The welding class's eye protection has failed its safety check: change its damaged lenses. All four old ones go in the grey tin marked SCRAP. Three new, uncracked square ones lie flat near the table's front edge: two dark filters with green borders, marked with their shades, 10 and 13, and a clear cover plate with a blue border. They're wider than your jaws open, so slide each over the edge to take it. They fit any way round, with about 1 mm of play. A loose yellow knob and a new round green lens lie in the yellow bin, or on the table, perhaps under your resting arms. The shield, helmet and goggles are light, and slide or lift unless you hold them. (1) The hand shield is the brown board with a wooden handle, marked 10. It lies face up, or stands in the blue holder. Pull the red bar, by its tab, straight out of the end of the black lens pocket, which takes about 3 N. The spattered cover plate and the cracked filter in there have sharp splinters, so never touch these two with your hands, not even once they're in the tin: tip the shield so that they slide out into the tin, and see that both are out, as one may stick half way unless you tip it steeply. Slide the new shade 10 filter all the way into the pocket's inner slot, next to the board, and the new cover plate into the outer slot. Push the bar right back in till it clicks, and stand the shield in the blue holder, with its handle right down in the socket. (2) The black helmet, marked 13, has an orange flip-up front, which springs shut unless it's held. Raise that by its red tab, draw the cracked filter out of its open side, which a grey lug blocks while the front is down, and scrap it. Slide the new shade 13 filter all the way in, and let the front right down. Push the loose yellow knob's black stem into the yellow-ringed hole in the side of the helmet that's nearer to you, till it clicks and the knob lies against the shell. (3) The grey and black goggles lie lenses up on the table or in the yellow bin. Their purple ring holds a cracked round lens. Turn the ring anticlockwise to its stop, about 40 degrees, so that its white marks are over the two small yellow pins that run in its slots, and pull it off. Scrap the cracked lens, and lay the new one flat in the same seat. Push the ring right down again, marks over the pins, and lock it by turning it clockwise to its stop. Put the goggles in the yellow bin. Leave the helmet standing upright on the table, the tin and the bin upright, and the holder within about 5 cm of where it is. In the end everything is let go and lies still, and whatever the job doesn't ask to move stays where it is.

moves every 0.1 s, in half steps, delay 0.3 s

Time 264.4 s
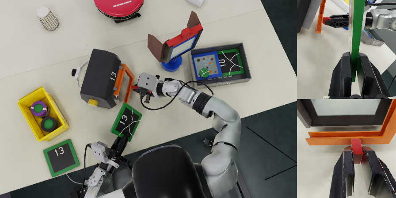C576 R486732315417551521525501597010e556690279 L483716274550510586574443464007e460695191

R490504507504500516491 L481488501507530531494
R499504504502500507491 L477486506505528533494
R501504502 L474486509505528533494
R502502501500502500521 L472488510504526535494
R502502501500502500521 L473486513504526535494
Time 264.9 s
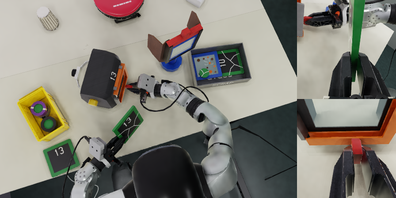C576 R481733317409535522524501597010e550695277 L482714272567519572572460444007e450691195

R502500501500502500517 L471488514502524536494
L470488516502524536494
R514494496 L470486518502522536494
R523488494 L469484520502522536494
R538480484500498500500 L467482520501520538494
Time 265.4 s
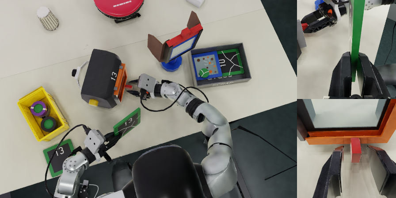C576 R481733317409534523524501597029e551696277 L479711273575535556564479426007e440685202

R543472475500494500500 L467480520501520538494
R548472456502486494500 L473488515500510527494
R545474440503478488500 L480494513502500515494
R535480439503478488500 L482500511502494507494
R535470444500474485500 L484496512505496506494
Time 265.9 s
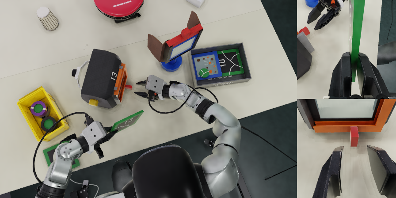C576 R490731314410537522523499597030e559693275 L476707275575552540551494414007e434678211

R538458449499470481500 L481496513505496506494
R532464463499476483500 L483494514505494506494
R529458473499476483500 L486494513505496504494
R534448483498474479500 L491494508
R535454494499480481500 L494498505
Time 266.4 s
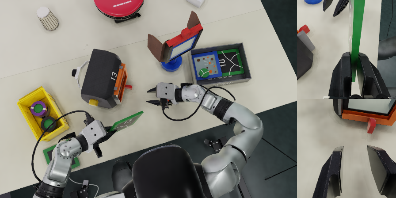C576 R500724305412548507505494600030e571684274 L475708275574555539550495414007e434676212

R535452487499480481500e511462499 L499498504
R539446487500476477500e511460499
R533452495503482482500
R515450490501478482500
R504444478498474479500
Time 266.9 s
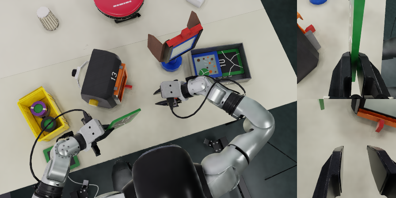C576 R507714301420560492486495599030e574674275 L473707277572555542551497414007e434676212

R480438475500472479500
R463454470497478482500
R454466472495482488500
R472480483496490493500
R476486489497494495500
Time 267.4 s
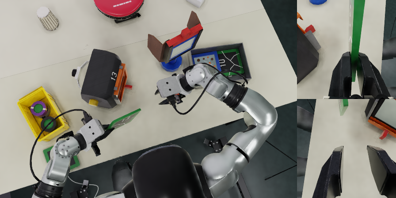C576 R507701297432570477465496594030e572666279 L473707277572555541551497414007e434676212

R474486490499494496500
R468482488499494496500
R476486491499496496500
R481490494
R485490495499498498500
